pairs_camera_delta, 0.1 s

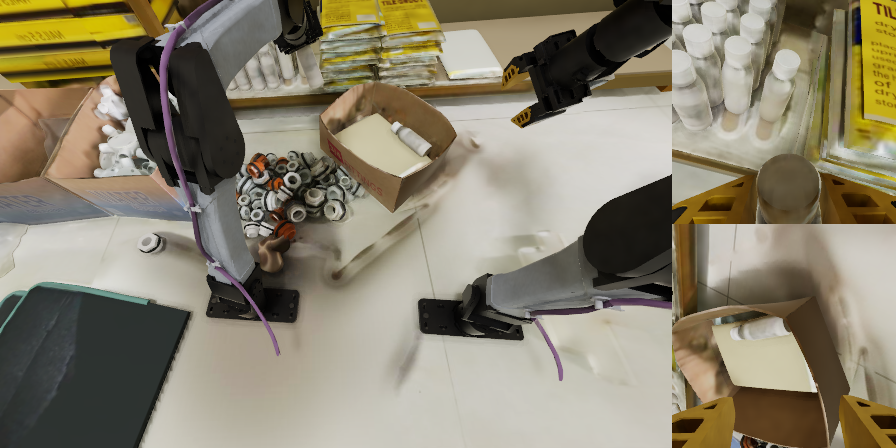R 315 -217 427, -11 2 99, 31 95 2, 50. L -88 -439 566, -4 -49 87, 93 -33 -14, 27. Camera 482, -5 -45 -89

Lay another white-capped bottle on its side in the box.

R: position x=+0 y=+0 z=+0 rotation rx=+0.0 ry=+0.1 rz=-0.1 | L: position x=+40 y=+34 z=-2 rotation rx=-12.5 ry=+10.3 rz=-3.5 grip=-27
